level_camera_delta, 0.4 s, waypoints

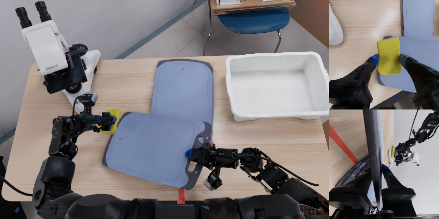R 27 852 214, -89 41 19, -38 -91 16, 7. L -253 882 356, 38 82 43, 93 -33 -18, 51. Camera 994, -5 91 40, 100 6 0

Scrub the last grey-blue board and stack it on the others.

R500500500500500500493 L530511513497500495459
